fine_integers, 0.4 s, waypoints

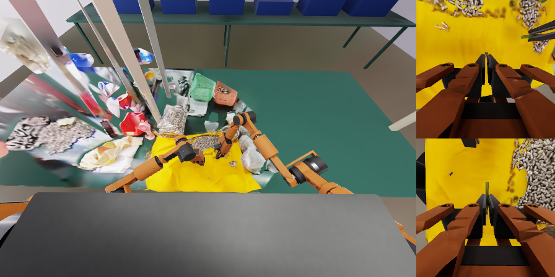R 435 -61 76, -9 22 -97, 99 15 -6, 4. L 390 38 73, 9 -23 -97, -3 -97 22, 4. Base. Camera 60 -1 878, 54 0 -84, 1 -100 0
43531,-6083,7608,-19084,-22120,-1557,422,39008,3810,7290,29122,-337,1323,355,0,0,0

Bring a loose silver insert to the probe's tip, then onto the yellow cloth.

41574,-7083,7608,-10358,-28800,-1332,0,40827,3808,7135,30149,-3678,717,0,-1,0,8
